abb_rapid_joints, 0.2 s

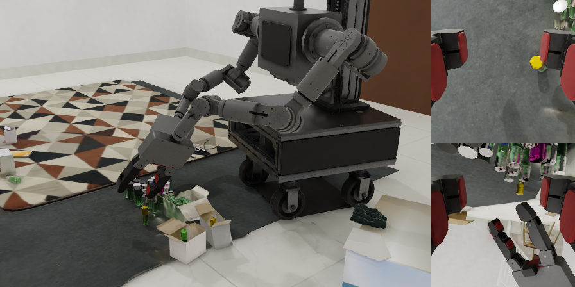R joints 108 -63 49 78 77 -26 -61, 546 -184 143, 55 66 -51, -81 57 -13, 106. L joints -124 -101 144 -60 -14 53 31, 663 12 153, 45 -41 -79, -89 -13 -44, 106. Camera 941 1679 947, -32 -88 -34, -94 34 0
T_ROB_R: MoveAbsJ [108.2,-62.9,49.1,78.2,76.8,-26.0,-60.9], vmax, fine, tool0;
T_ROB_R: g_MoveTo 106.0;
T_ROB_L: MoveAbsJ [-124.3,-100.7,143.9,-60.0,-13.8,52.5,31.4], vmax, fine, tool0;
T_ROB_L: g_MoveTo 106.0;

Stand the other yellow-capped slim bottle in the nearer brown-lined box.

T_ROB_R: MoveAbsJ [108.0,-62.7,49.3,78.1,77.6,-26.1,-61.8], vmax, fine, tool0;
T_ROB_L: MoveAbsJ [-123.8,-101.9,143.8,-60.3,-11.5,54.7,22.3], vmax, fine, tool0;
T_ROB_L: g_MoveTo 105.9;
